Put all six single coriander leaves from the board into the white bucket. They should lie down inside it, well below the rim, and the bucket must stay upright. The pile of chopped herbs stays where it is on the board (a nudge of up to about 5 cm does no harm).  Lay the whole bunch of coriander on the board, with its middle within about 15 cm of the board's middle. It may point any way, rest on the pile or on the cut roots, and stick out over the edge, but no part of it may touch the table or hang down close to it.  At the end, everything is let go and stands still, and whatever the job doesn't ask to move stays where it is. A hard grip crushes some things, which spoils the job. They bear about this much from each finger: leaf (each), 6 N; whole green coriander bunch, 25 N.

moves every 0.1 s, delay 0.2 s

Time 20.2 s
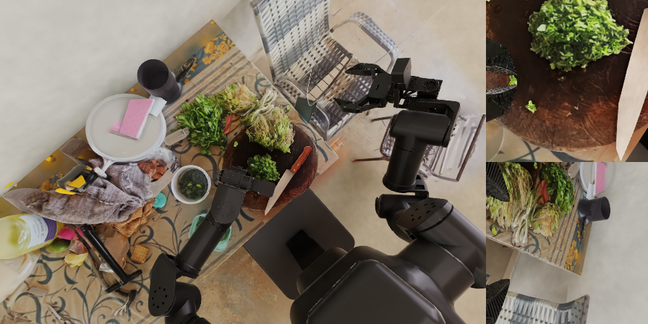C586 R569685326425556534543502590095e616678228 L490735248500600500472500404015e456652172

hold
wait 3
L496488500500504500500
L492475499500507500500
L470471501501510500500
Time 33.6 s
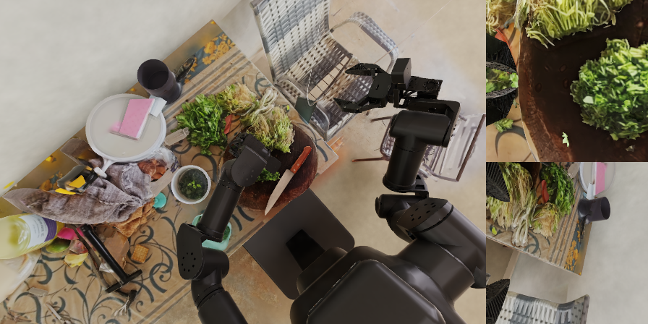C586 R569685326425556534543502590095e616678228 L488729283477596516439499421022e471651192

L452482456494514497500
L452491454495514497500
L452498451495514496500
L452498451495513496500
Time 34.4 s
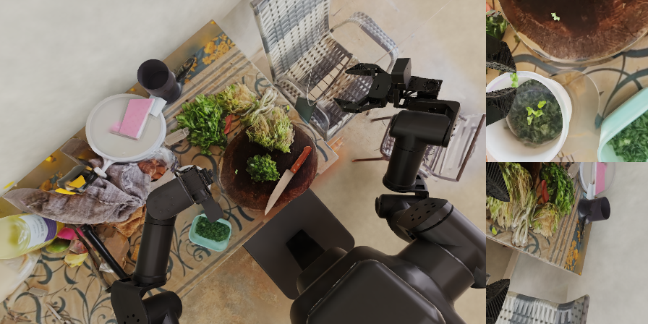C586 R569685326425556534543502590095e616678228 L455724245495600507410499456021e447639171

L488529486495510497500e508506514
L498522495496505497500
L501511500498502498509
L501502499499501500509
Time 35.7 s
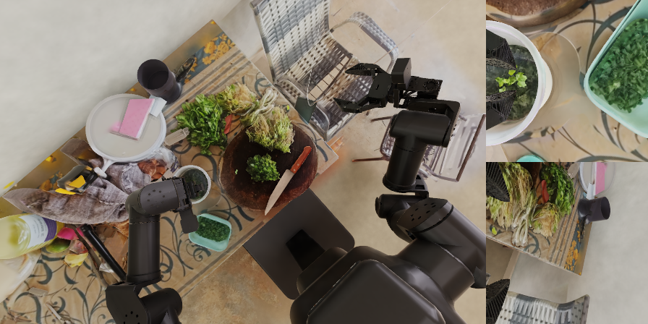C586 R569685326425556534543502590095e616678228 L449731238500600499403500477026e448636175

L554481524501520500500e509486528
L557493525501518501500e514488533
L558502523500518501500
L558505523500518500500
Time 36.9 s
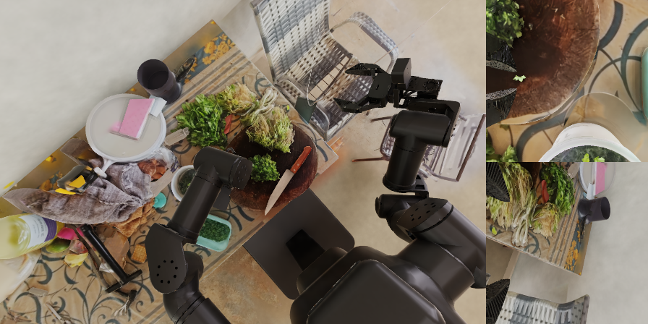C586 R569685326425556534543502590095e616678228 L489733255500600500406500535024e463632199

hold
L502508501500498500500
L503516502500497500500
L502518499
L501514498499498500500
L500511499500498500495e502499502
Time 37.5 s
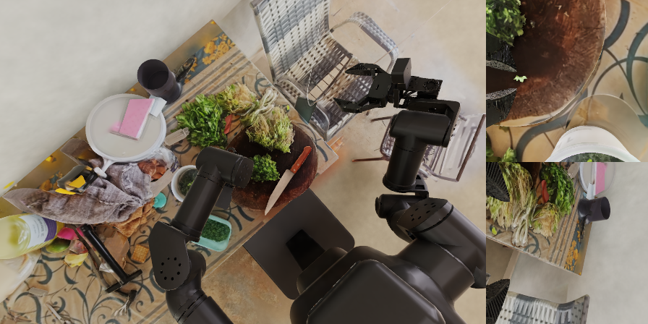C586 R569685326425556534543502590095e616678228 L490737256500600500406500533024e465633200

L500511499500499500495e501497502
L497506499500500501495
L498501500500500500495
L498500500500500500495
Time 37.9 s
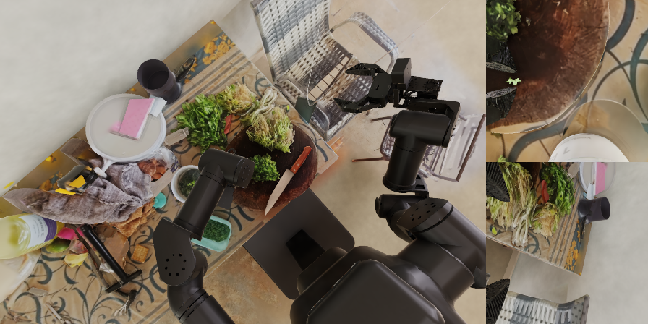C586 R569685326425556534543502590095e616678228 L491741256500600500405500532019e465634200

L498500500500500500495
L499500500500500500495
L499500500500500500495
L499500500500500500495
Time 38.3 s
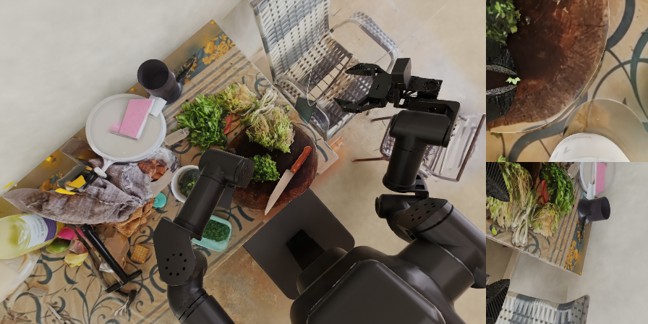C586 R569685326425556534543502590095e616678228 L490741256500600500405500532015e465633200

L500500500500500500495
hold
hold
L500499500
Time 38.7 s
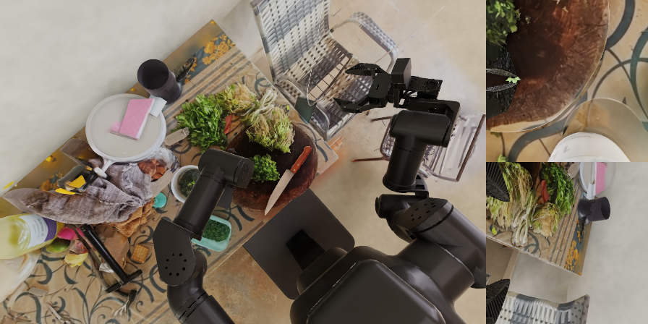C586 R569685326425556534543502590095e616678228 L490741256500600500405500532008e465633200

L500497500
L500491500
L500486500
L499482501
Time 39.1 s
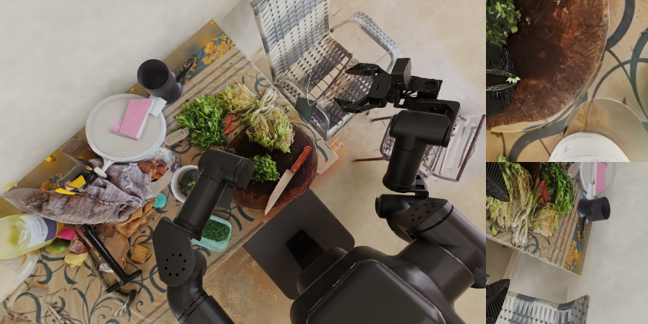C586 R569685326425556534543502590095e616678228 L490739256500600500405500532008e465632200

L499480500
L499487501
L500496501e499493502
Le500495503
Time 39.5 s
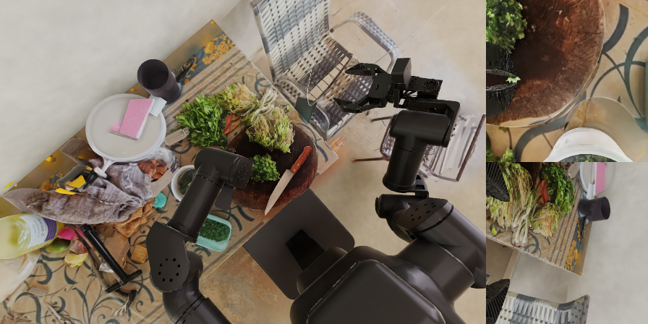C586 R569685326425556534543502590095e616678228 L490733256501600500405500532008e463630200

hold
hold
hold
hold
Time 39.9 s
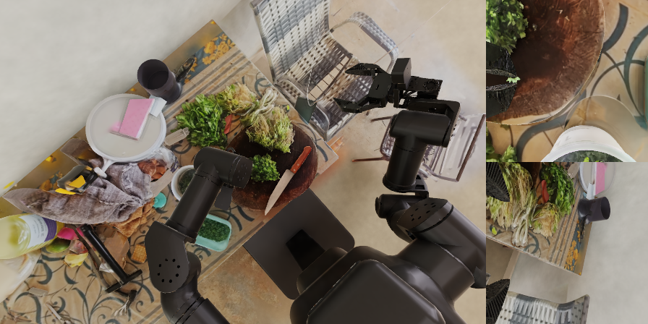C586 R569685326425556534543502590095e616678228 L490733256500600500405500532008e462628199

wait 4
L497487499500496500500
L494474498500492500500
L471469496500487501500
L454470490500485501500
L439482486501485501500
L436493484501486501500
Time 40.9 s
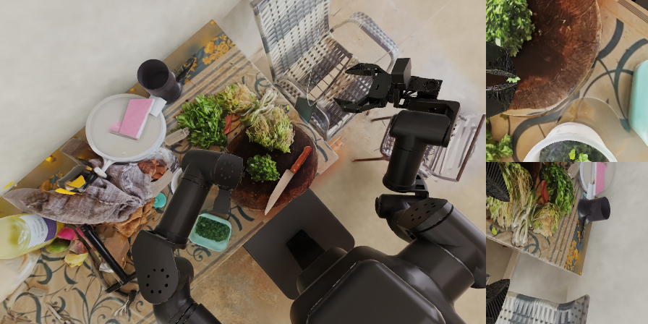C586 R569685326425556534543502590095e616678228 L482723252501600499401501516008e456625194

L437504481500485501500
L439509483500485500500e485495478
L454521487500485500500e492502486
L466530491500486502500
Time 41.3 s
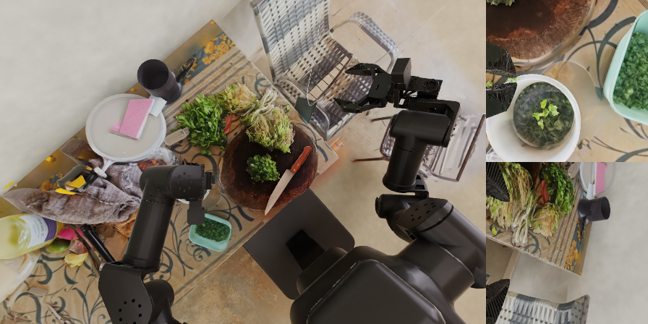C586 R569685326425556534543502590095e616678228 L458723246501600500400501496008e448623185

L484530493499490500500
L493524494499493500500
L498512499500497500514
L499504498500499500514
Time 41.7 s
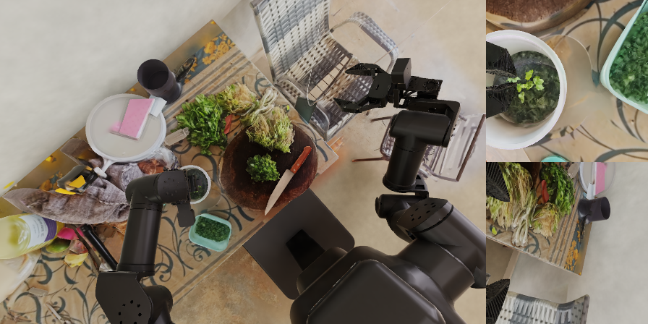C586 R569685326425556534543502590095e616678228 L449733244500600500402500481008e447626182

L498500499500499500511
L498500499500499500505
hold
hold
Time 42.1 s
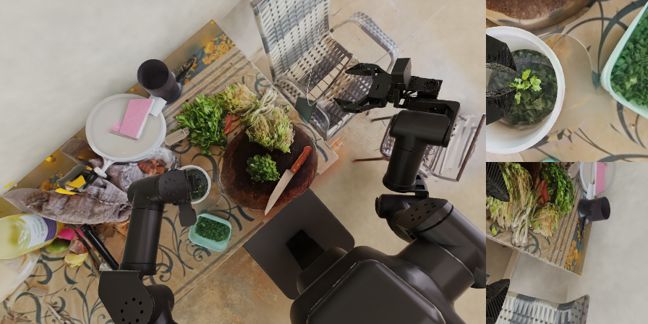C586 R569685326425556534543502590095e616678228 L449734243501600500402501481021e448627182

hold
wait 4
R487504499502497497491 L500487500
R474508498503493494491 L500473500
R456514495505488490492e515494511 L498454500
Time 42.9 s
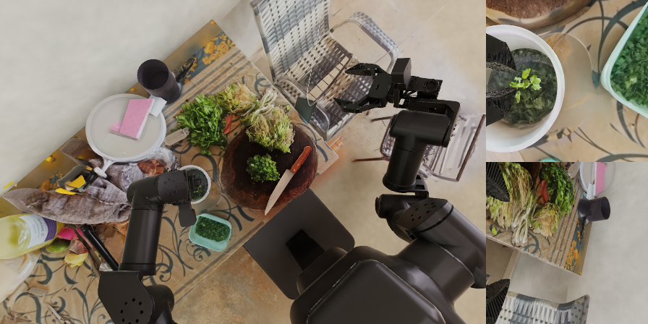C586 R567686326425557534542500591094e617678229 L449733243501600500402500479021e447625181

R445518496507486487500e517492519 L497442498
R439522491507483485500 L487446481
R437521493508483486500 L480456464
R435518494508482486500 L474469450
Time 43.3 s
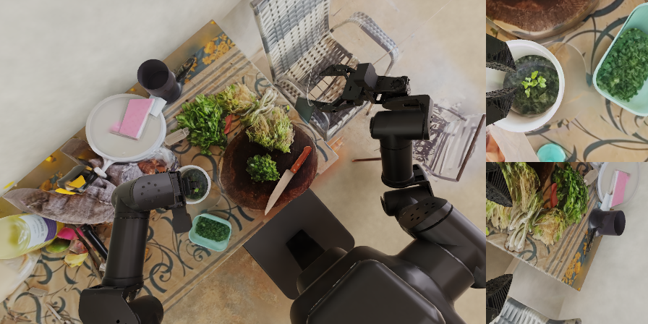C586 R544694324432568525520485597085e618676238 L446711237501600500402501479021e441617171

R435518494508482486500 L475476448
R435517497509483486500 L478482453
R435517496509483486500 L482484460
R434515497509483486500 L488488473
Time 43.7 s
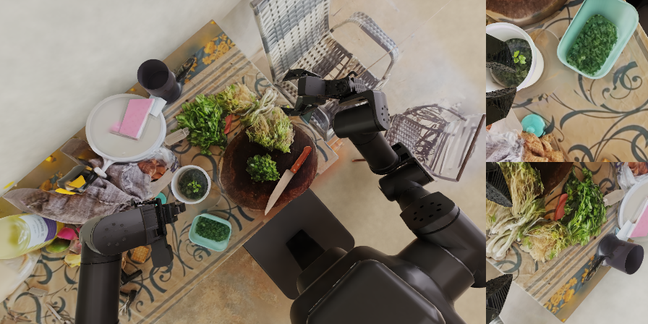C586 R522702322440578519496474596085e611673250 L437703219500600500402500479021e437612155

R434515498509484486500 L492492481
R434515498509484487500 L498496492
R433515496508484487500 L500498498e500489499
R436518497508485487500 L501498501e500487502
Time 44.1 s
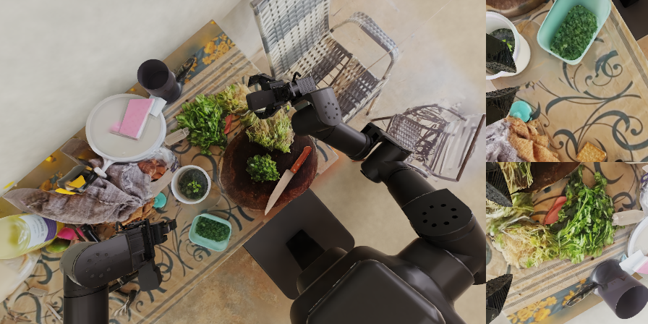C586 R496711320454587516468466588085e593667263 L433700210500600500402500479021e436610146

R437521496508484488500 L499498500
R450525496508485488500
R462526497508487488500
R477522498505490491500e465477502
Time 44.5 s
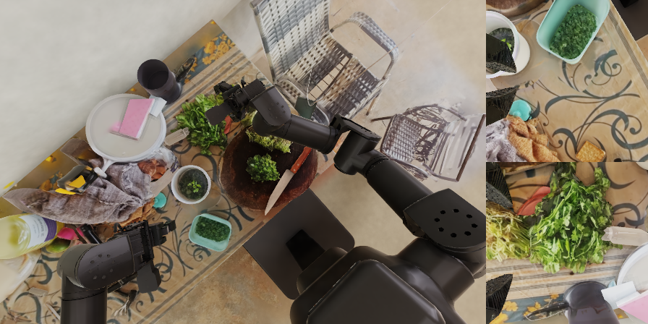C586 R473721319467593517443466574085e571659267 L433700210500600501402500479021e436607146

R486516498503493494500e476481502 Le500489502
R496506504503497496500 Le500489501
R497500501 L498498500
R498498500
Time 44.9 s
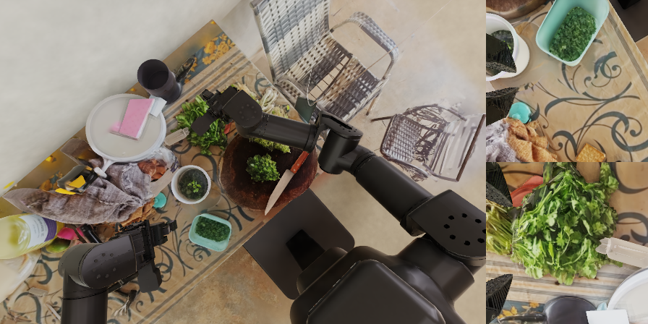C586 R467729318474595519432468566085e560653267 L433700210501600500402501480021e436606146

hold
hold
hold
hold
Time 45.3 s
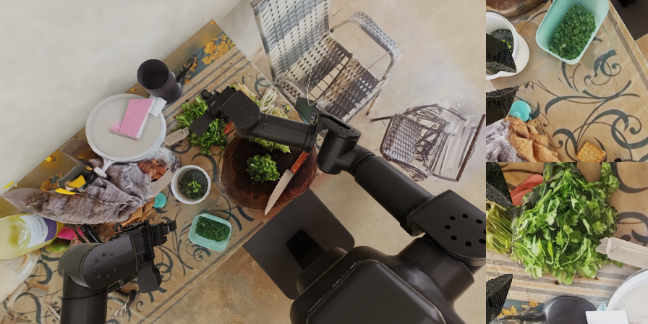C586 R467729318474595520432468566085e558652267 L433700210501600500402501480021e436605146

hold
hold
hold
R501511501501500501500
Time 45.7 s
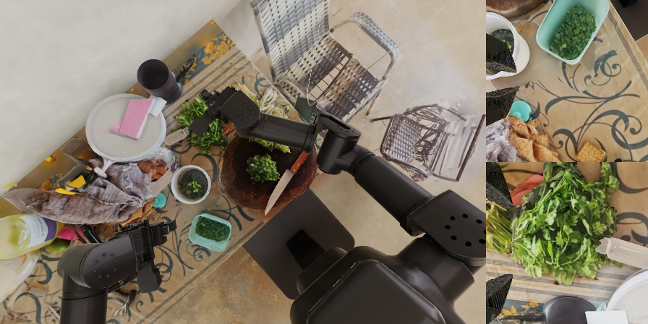C586 R467729318474594520432467566085e558652267 L433700210500600500402500480021e436605146

R502523501502499502500
R504530498
R504529497
R501523497499500499492
R501520498499500499492
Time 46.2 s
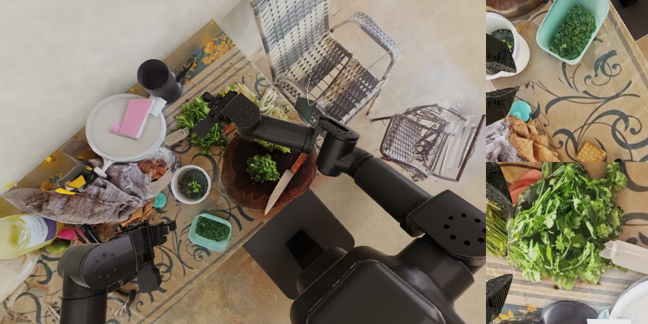C586 R467738319472594521432465565085e558653265 L433700210500600500402500480021e436605146

R500510500500500500485
R500503500500501500485
R499500500500500500485
R500500500500500500485e501498504
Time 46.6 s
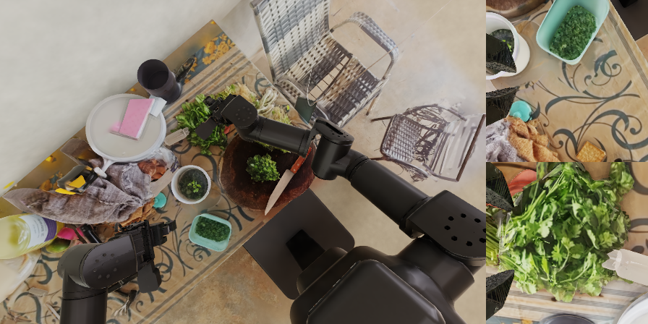C586 R468743318473594521432466565071e555652264 L433700210500600500402500480021e436605146

R500500500500500500485
R501499504501500500485
R500500501500500500485
R501501499500500500485
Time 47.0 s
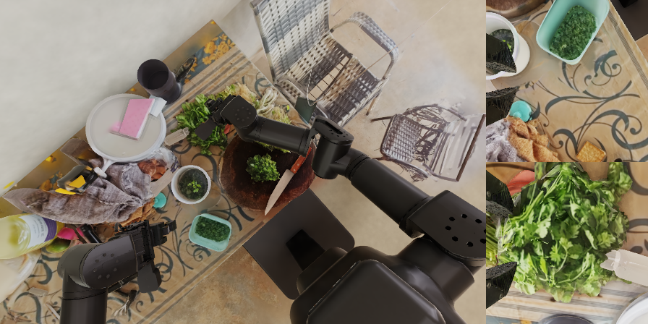C586 R467742318473594521432466565050e555652264 L433700210500600500402500480021e436605146

R500494499500500500485
R500488499500500500486
R500484500500500501488
R499482500500500501492
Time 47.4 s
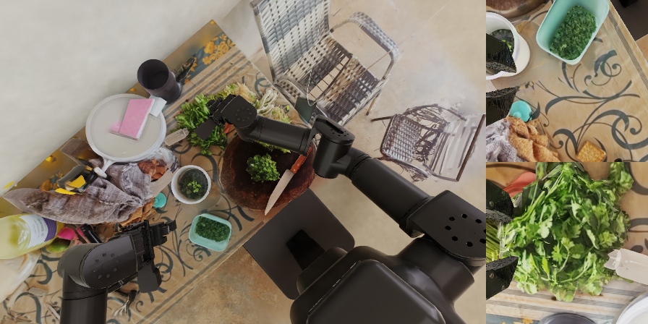C586 R468739318473594521432466565042e557652265 L433700210500600500402500480021e436605146

R501475500500500500492
R500468500500500500492
R499469500e512493515
R499472501e510491515
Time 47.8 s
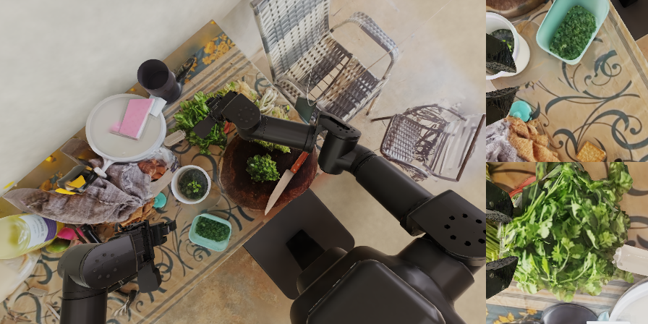C586 R468731317474594520432467566042e560652268 L433700210500600500402500480021e436605146

R500482502
R499493501
hold
hold
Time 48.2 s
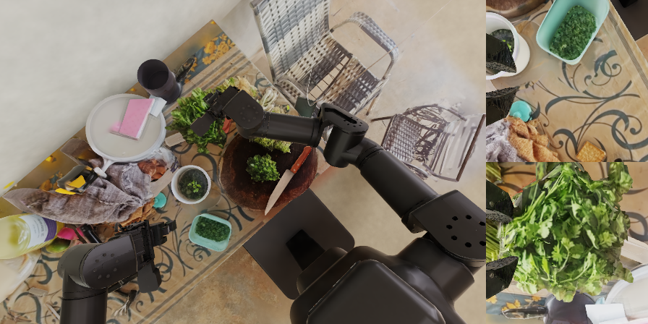C586 R468724318473594521432466565042e563650272 L433700210500600500402500480021e436605146

hold
R502487498501499500490
R504474496501498499490
R515469486502497498490
R527469476504496498490
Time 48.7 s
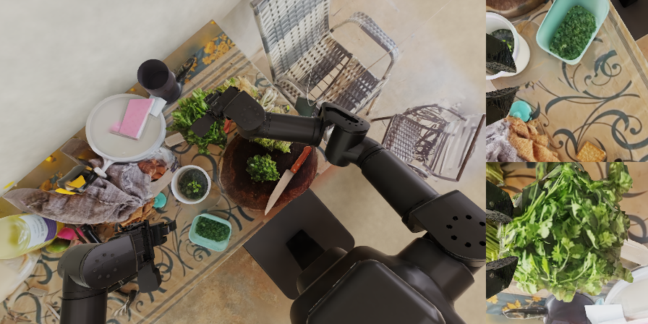C586 R469720316474594520431467564042e566651273 L433700210500600500402500480021e436605146

R537483465503495498490
R543496460502496497490
R546503458502497497490
R545504457502496497490
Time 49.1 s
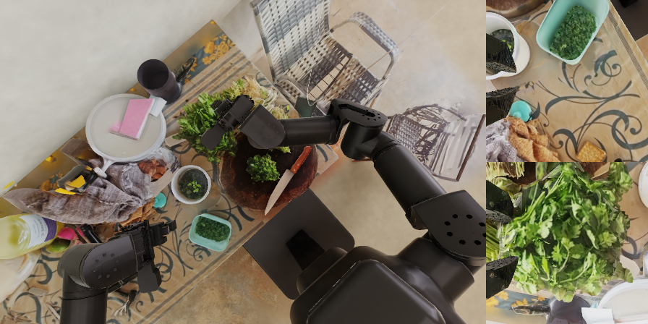C586 R482710304476594524427466560042e579652277 L433700210500600500402500480021e436605146

R546505457501496497490
R545504457501496497490
R545504457501496497490
R545504457501496497490
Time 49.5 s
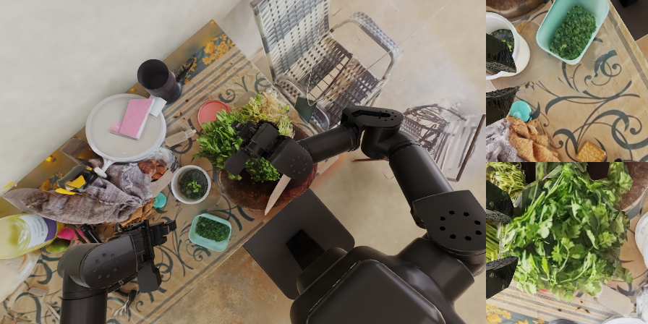C586 R500710288478594526424467555042e592655277 L433700210500600500402500480021e436605146

R544508459501497497490
R542511459501497497490
R529521471501496497490e512505495
R516529483501496497490e508506494
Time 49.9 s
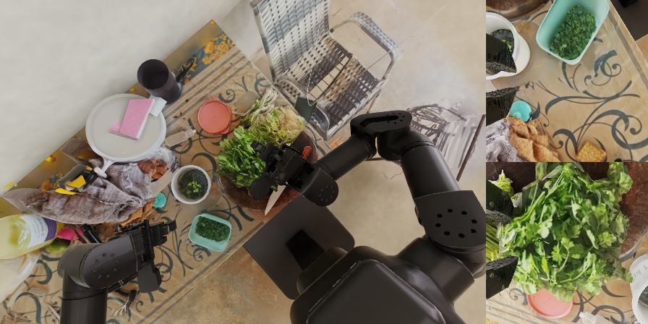C586 R517711272480594528421467551042e601657276 L433700210500600500402500480021e436605146

R508525495501498497490
R504521497
R501516498
R501514498
